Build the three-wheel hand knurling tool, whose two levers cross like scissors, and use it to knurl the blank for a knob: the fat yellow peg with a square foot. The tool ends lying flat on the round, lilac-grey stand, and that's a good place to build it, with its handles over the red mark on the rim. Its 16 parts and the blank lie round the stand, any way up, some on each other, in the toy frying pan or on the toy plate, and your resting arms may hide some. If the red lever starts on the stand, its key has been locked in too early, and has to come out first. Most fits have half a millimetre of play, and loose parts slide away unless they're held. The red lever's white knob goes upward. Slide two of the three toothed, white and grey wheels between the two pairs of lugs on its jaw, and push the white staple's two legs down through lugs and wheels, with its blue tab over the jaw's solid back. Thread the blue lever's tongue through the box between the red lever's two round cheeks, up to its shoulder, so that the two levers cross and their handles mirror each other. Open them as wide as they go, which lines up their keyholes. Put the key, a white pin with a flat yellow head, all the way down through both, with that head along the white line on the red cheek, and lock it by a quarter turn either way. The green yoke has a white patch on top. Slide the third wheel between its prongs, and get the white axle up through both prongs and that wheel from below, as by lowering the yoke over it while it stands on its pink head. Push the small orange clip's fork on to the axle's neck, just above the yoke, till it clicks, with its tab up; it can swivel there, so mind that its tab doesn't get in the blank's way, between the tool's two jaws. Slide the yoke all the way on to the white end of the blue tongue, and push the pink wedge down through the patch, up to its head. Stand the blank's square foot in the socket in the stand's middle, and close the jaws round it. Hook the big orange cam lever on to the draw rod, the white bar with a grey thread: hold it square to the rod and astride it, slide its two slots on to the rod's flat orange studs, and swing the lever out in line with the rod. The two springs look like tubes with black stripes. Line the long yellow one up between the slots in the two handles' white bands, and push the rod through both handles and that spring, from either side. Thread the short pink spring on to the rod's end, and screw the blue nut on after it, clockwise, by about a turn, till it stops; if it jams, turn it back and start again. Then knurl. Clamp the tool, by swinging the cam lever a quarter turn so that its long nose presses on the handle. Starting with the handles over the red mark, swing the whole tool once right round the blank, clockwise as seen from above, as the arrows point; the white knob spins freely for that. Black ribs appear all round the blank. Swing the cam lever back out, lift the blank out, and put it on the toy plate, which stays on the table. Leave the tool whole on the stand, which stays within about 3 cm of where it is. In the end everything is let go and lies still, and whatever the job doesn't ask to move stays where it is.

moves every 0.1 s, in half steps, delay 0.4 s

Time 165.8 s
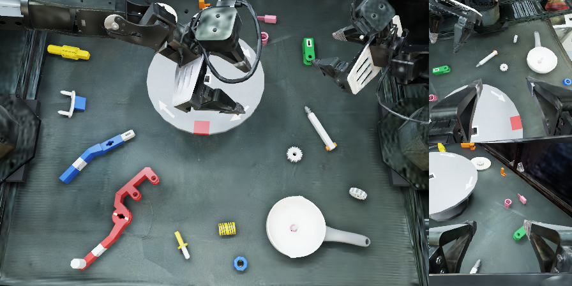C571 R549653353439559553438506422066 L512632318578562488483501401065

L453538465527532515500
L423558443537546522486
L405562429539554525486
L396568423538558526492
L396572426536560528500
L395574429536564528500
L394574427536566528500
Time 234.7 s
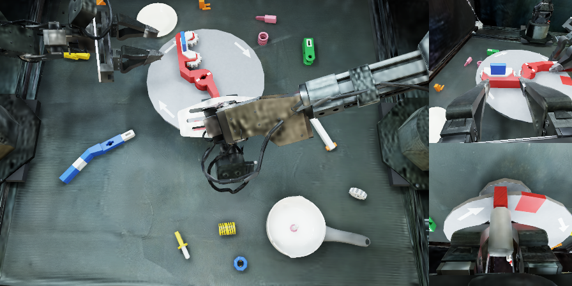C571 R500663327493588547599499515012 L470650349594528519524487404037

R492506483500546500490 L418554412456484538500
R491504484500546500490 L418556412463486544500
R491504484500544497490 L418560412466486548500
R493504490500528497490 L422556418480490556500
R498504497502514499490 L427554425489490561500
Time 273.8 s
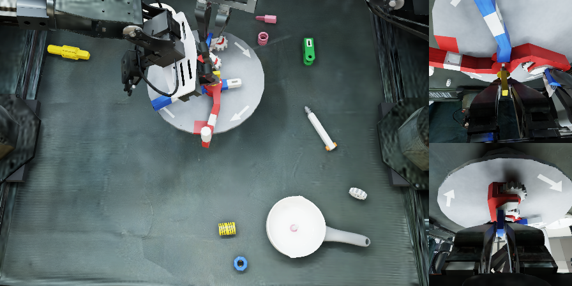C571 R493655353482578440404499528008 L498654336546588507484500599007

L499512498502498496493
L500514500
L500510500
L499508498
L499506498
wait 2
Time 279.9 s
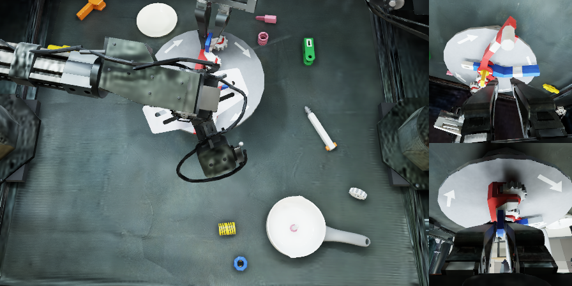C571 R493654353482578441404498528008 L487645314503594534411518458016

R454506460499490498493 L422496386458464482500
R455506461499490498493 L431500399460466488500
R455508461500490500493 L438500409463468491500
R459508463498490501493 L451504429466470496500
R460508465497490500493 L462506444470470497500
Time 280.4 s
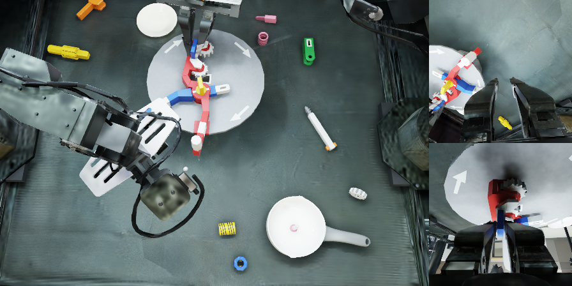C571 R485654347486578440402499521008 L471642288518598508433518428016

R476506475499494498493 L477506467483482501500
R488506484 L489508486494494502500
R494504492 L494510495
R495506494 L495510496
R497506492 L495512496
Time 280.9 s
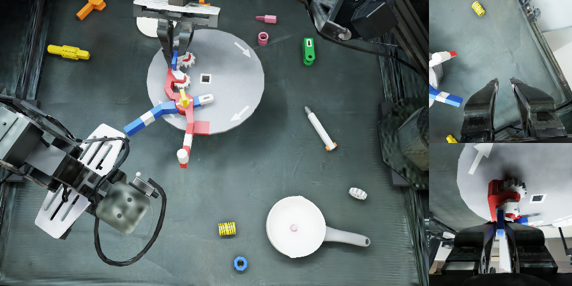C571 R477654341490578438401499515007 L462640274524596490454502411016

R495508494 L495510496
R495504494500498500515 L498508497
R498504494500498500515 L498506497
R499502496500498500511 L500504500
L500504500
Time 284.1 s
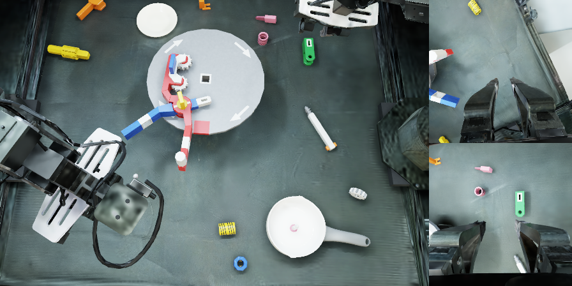C571 R547663368480593530402479502040 L461642273523597490454502411016

R514546509495498486500
R506524508498498494500
R505512506
R505510504
R504510505
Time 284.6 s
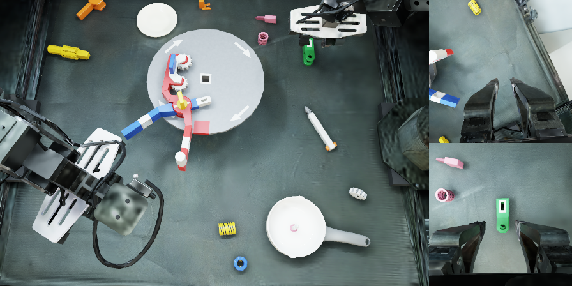C571 R552680373495597526400495500040 L461642273523597490454502411016

R505510504
R505508504
R502504503
R501504502
hold
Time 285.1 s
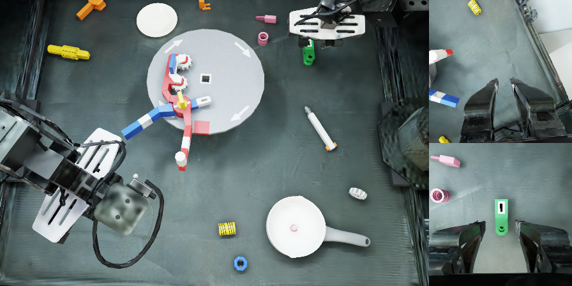C571 R552682373496597525400496500040 L461642273523597490454502411016

hold
hold
hold
R498514504
R500530507
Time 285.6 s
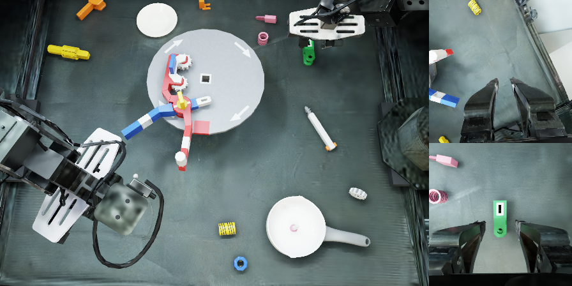C571 R553682374497597525400497500040 L461642273523597490454502411016

R500536507
R504536505
R505536504
R508536501
R509524498
R512514496
R508508494
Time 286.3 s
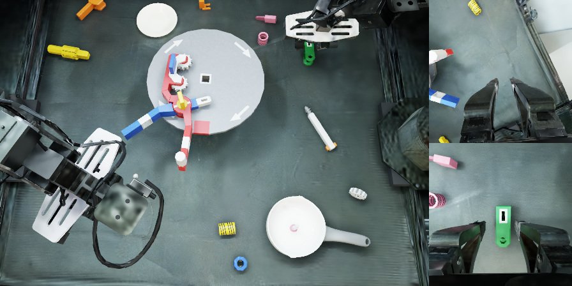C571 R551688376496597526400496498040 L461642273523597490454502411016

R510506493
R508506491
R508506494
R506504495
R503502498
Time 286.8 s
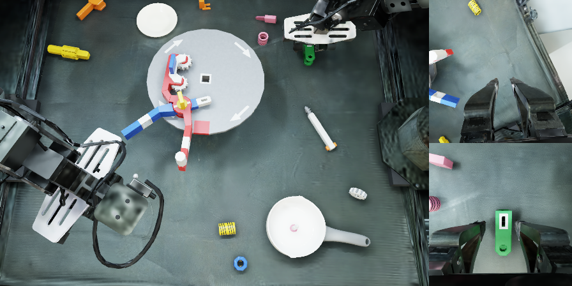C571 R551690377496597526400496498040 L461642273523597490454502411016

hold
hold
hold
R502500499499500498460
R500500500500500500460
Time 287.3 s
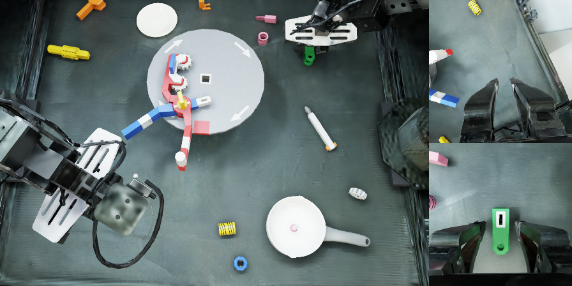C571 R552691376496597525400497499040 L461642273523597490454502411016

R500500500500500500474
R497500500500500500480
R500500500500500500480
R500500500500500500480
hold
hold
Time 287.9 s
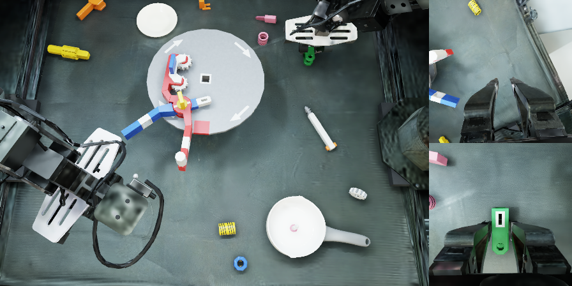C571 R552691376497597525400497499021 L461642273523597490454502411016

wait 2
R500480500
R500460500
R493436500504494505490
R481418502509490511490
R456400488513472513490
R428386475517454515490
R399388457515438513490
R385394445513430510490
R377406438509428506490
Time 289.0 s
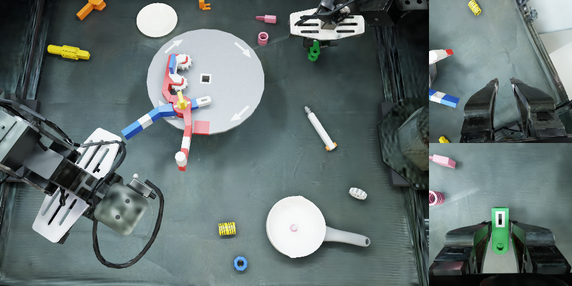C571 R552680375494596526400495494021 L461642273523597490454502411016

R373412436508426504490
R369424431507426502490
R367434431504426499490
R366446427503428498490
R366456424503428498490
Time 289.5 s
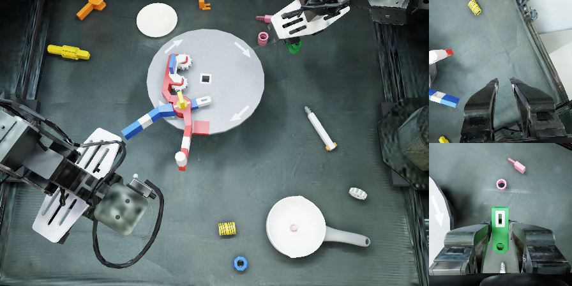C571 R530660363476594525417493445021 L461642273523597490454502411016

R375470429503432498490
R386484434502438496490
R410498448499452496490
R429508456499460496490
R450510470498472497490
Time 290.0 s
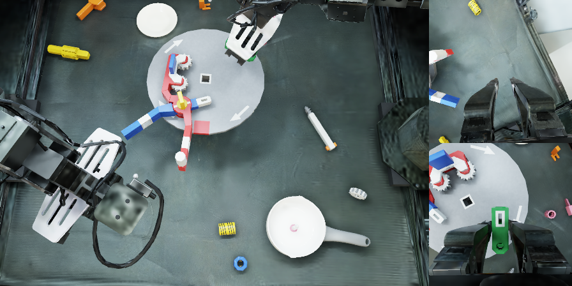C571 R504652349470595512459498409021 L461642273523597490454502411016

R466508478499480498490
R476506485499488498490
R482506486499490498490
R486506488498492501490
R487506490500494503490
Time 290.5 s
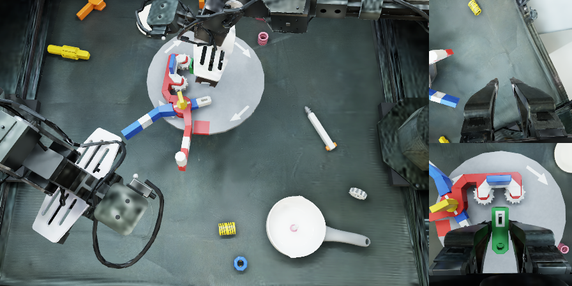C571 R492657342475597503485499401021 L461642273523597490454502411016

R487506490501496504490
R490512490
R493512490
R493508488
R494502489
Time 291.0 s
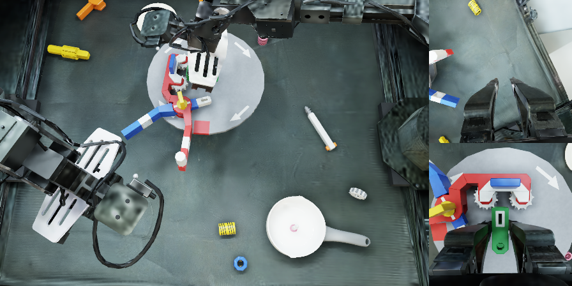C571 R490661341477597502488499401021 L461642273523597490454502411016

R497500490
R497500490
R497500487
R497500490
R499502488
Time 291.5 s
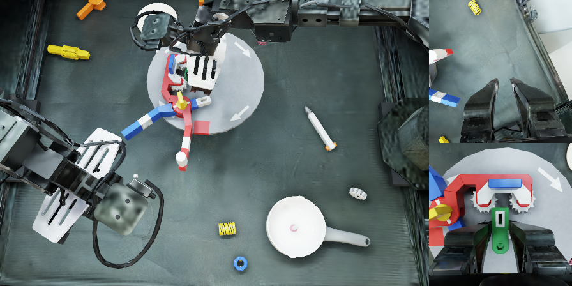C571 R489663341476597502488499401021 L461642273523597490454502411016

R497500490
R499500488
R497500490
R498500491
R497500490
R497500490
R497500490
R497500490498498501517
R498500491498498501517
R500498493498498501513
R498494504
R498494504
R501496504
R499496506
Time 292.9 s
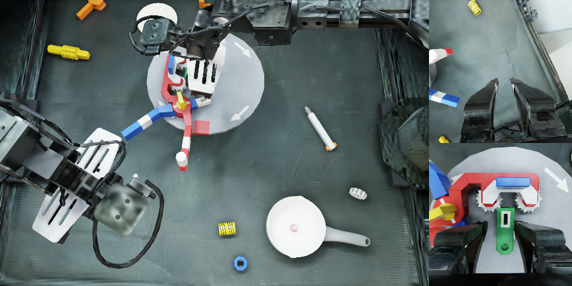C571 R489664340476597501490499401035 L461642273523597490454502411016

R506470505
R514444505
R518420504502500503500
R514400502503500508500
R544422479504490505518
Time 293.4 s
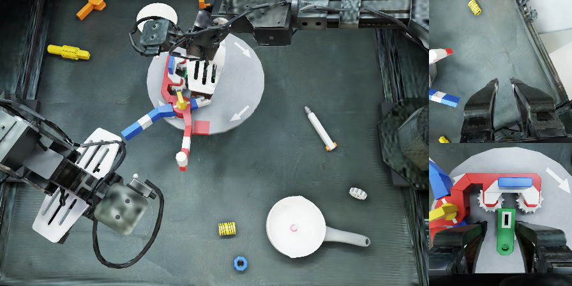C571 R489664339476597501490498401035 L461642273523597490454502411016

R574448451506478501518
R601484431505470494510
R611508418503468488500
R615526420502466483500
R613532424502466483500
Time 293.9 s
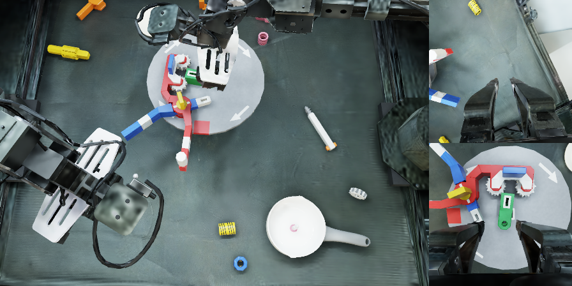C571 R498651336477597500496499400052 L461642273523597490454502411016

R614538425502464483500
R612542426502462483500
R611546428504458482500
R611550428503454480500
R611554428504450479500
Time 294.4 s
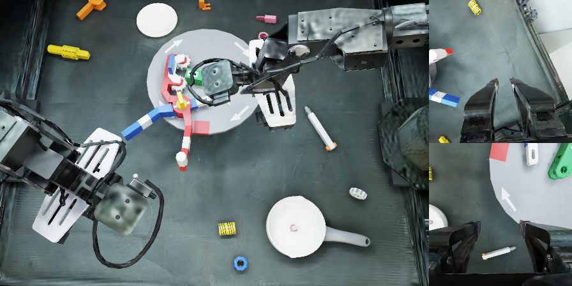C571 R524657317489599497523500403053 L461642273523597490454502411016

R611556428505446476500
R608556430508442474500
R607558436509440473500
R595556447511444474500
R584554456513448475500
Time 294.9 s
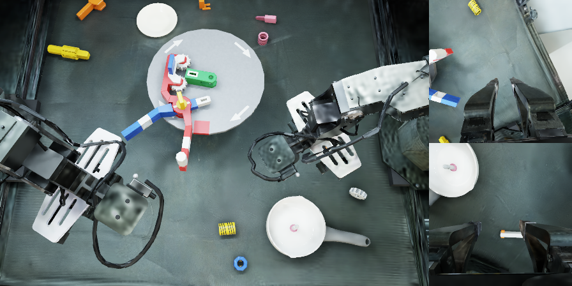C571 R549667301505600498557496418053 L461642273523597490454502411016

R565550470513458477500
R551546481513466477500
R529530495509482486500
R515516503507492492500
R506508505505498496500
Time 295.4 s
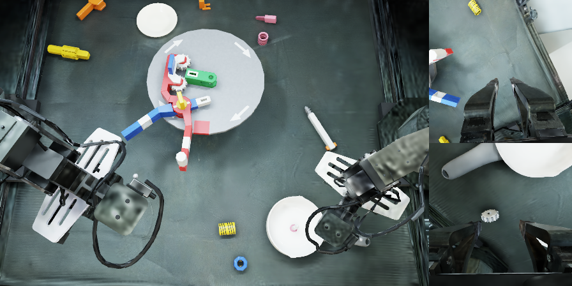C571 R568678288521597511584488448053 L461642273523597490454502411016

R505506506
R505506506
R505506506
R504504505
R502502503
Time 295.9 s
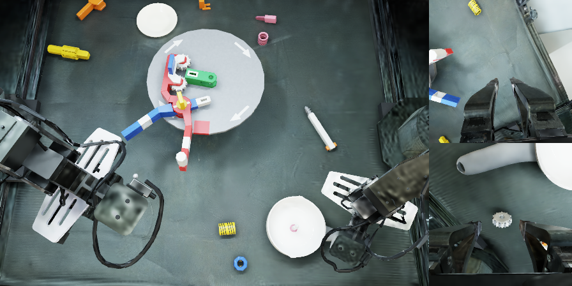C571 R571681287524596515588485454053 L461642273523597490454502411016

hold
hold
hold
R505516504
R509530506
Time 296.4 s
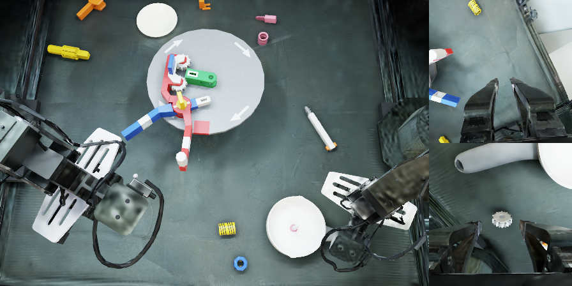C571 R572682288525595517588485454053 L461642273523597490454502411016

R509536506
R508534504
R508530504
R506528505
R504518502
R500508500
hold
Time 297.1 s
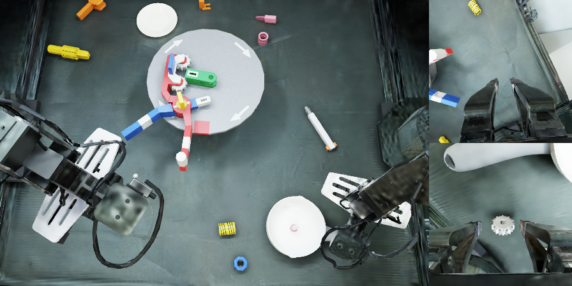C571 R573688289526595517588485454053 L461642273523597490454502411016

hold
R500502500500500500460
R500502500499500498460
R500502500500500500461
R500500500500500500468
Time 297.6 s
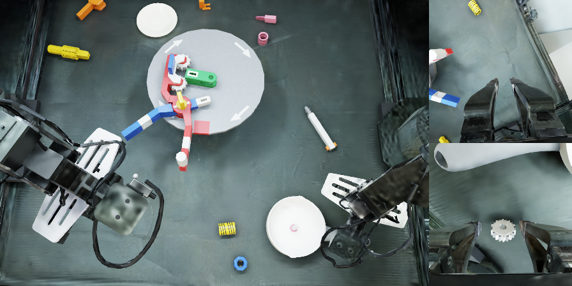C571 R574690289526595517588485454053 L461642273523597490454502411016

R500500500500500500468
R500500500500500500468
hold
hold
hold
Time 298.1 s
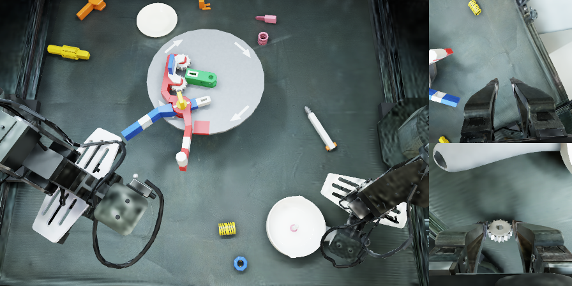C571 R574691289526595517588485455032 L461642273523597490454502411016

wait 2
R502482499 L518488517501478484534
R502462499 L537478535503458468534
R490454500501482502490 L555468551502448456521
R476454498504464505490 L562464561499444453500
R450452500510440510490 L569464568495444451500
R430448503514426515490 L572462571494446449500
R410440508521420514490 L569464573492452453500
R402434510527420515490 L565464569490458454500
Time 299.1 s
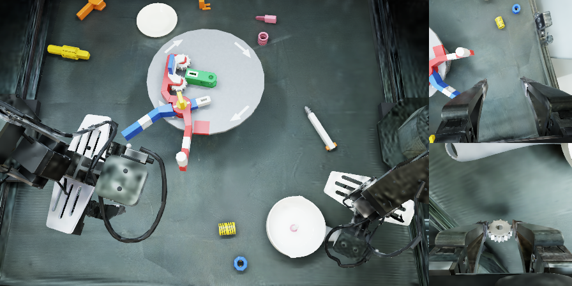C571 R574685290525594522591484462032 L470636280547588500485508401049

R390428511534422514490 L553472560491468462500
R386426512540424512490 L543478550492476466500
R381422513549430508490 L524490532495486481500
R377418514555436506490 L509500518502494493500
R374412513561442504490 L501504512
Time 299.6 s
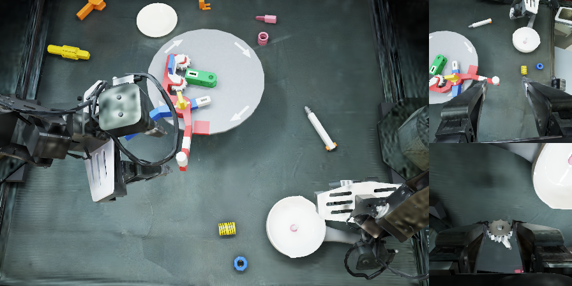C571 R556674293498589545598493520032 L484627293573567515524495403049

R373410514566448500490 L500506510
R372406517572456498490 L499506508
R369404520576462497490 L500508507
R370402524578474496490 L499506506
R373402524578482496490 L500504507
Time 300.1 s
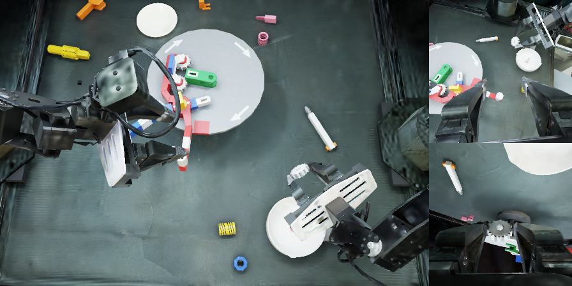C571 R531658296468565569576475559032 L487625297577561517529490405049

R389408522573490497490 L501504504
R402416520569494498490 L500504503
R427430516560498497490
R443440514555500496490
R466454508533500500490
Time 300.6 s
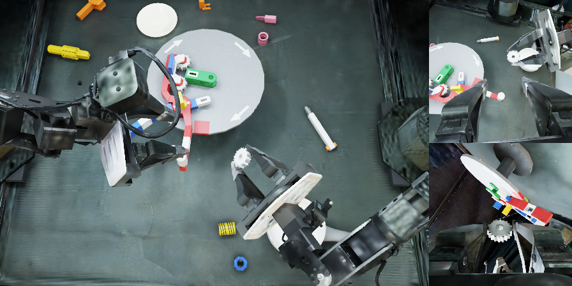C571 R504642299453521585559436549032 L487625297577561518529492405049

R483466508515502503490
R494472505505502506490
R496474505
R496474505
R496476505
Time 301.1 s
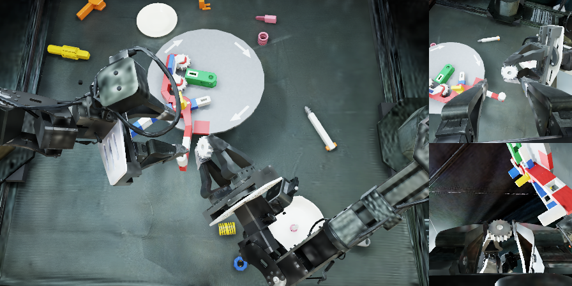C571 R493635300451495587554420526032 L487626298577561519530492405049

R498480507
R499484506
R500488503
R501488502
R500490500
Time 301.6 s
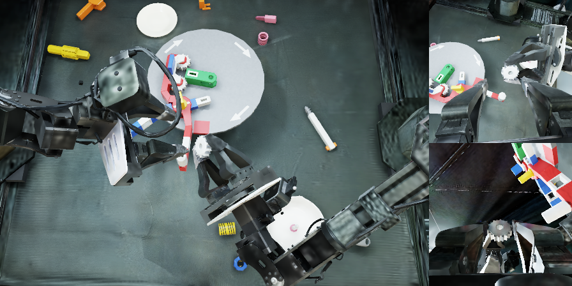C571 R492633300451493587556421525032 L487626298577561519530492405049

R500494500
hold
hold
hold
hold
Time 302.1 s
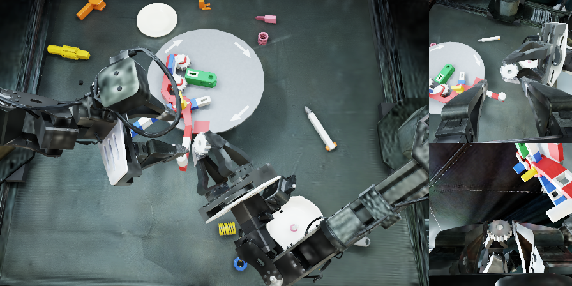C571 R492632301452493587556421525032 L487626298577561519530492405049

L511510494
L522520486
L530524490
L534518494
L536512500
L538510506
L527500509
L516492505
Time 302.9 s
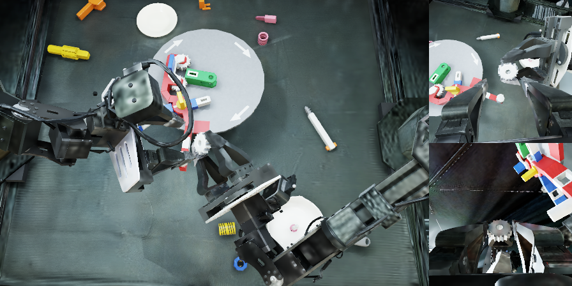C571 R492632301452493587556421525032 L490632296576562519529493405049

L510484503
L510484503
L508484504
L507486502
L505488504
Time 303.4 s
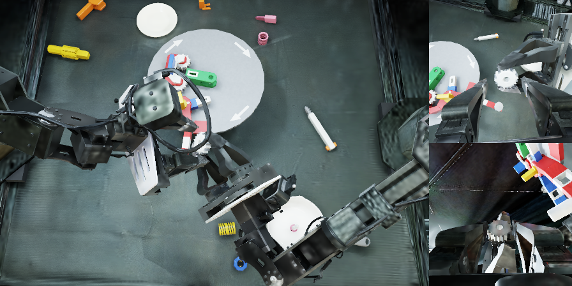C571 R492632301452493587556421525032 L494635296576562519529493405049

L503492500
L501496502
hold
hold
hold
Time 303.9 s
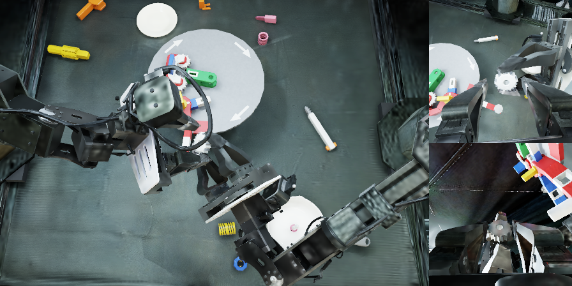C571 R492632301452493587556421525032 L495633297577561519529492405049

L500498497
L502498496
L502498496498502501460
L502502496498502501460
L500504497501500502465
L500502500501500502467
L500502497501500502467
L500504500500500500467
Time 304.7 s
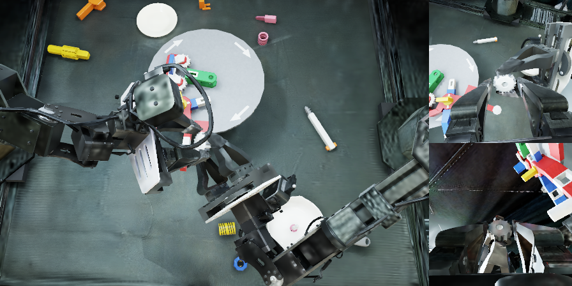C571 R492632301452493587557421524032 L496632296577561518529491405033

hold
hold
L500504500
hold
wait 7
R500500500502498499516
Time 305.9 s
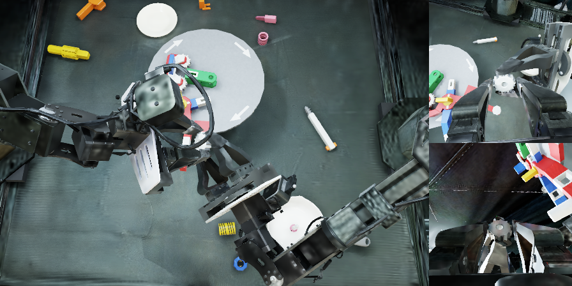C571 R492632301452493587557421524032 L496632296577561518529491405033

R500500500502500499516
R500498500500500500513
R502500503
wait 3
R511502484
R517502469
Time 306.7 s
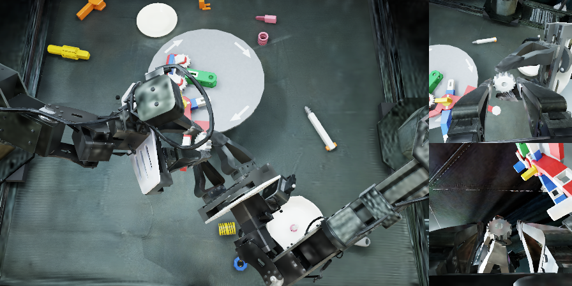C571 R492631301452493587556421525046 L496632296577561518529491405033

R514504469
R514504462
R512506463
R512508466
R510510467
R506510478
R505514476
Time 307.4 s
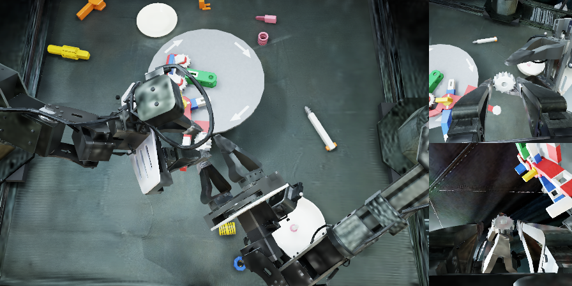C571 R495631297453493588557422524046 L496632296577561518529491405033

R505514476
R505514474
R507512472
R503512478
R501514484
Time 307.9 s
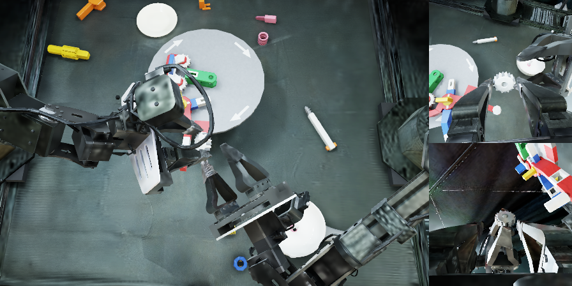C571 R498630294453493588558422524046 L496632296577561518529491405033

R499514488
R499512488
R499512488
R499512488
R500508490
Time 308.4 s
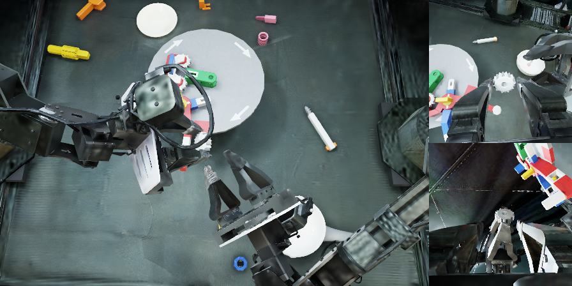C571 R498631292453493588557422525046 L496633296577561518529491405033

R500506493
R499504496
hold
hold
hold
hold
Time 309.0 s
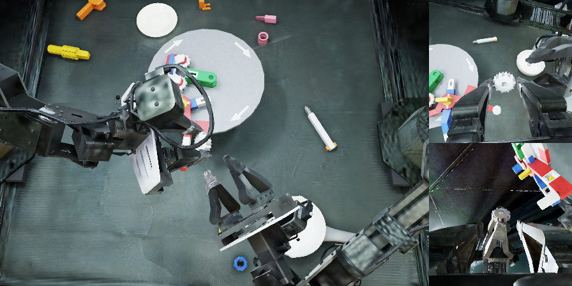C571 R498632290452493587557421525046 L496633296577561518529491405033

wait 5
R495492506476508511500 L478482494502504499490
R493484513453518524500 L453464491502508499490
R486476521437526533485 L417442470502520499490
R482468529431530538485 L392432454503530500490
R480466536429532539492 L378440440504540505490
R479462539428534540500 L372450434503544508490
R478466537429534539500 L369464431505552514490
R477470535429536539500 L367476428508558517490
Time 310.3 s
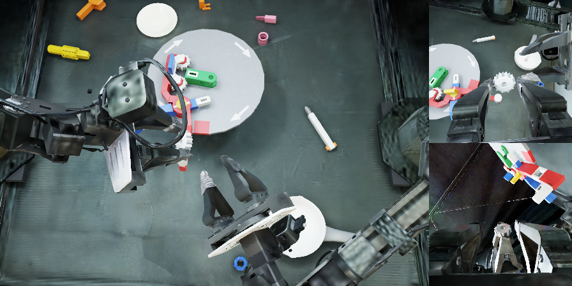C571 R497631291463515592571441539033 L484624293579561512520493402033

R475476537429540539500 L368494427510564520490
R475482537428542538500 L366512424514568525490
R474502538430544533500 L373546426520570533490
R474518538432548527500 L381572430525572539490
R476554534441548515500 L406596446527558542490
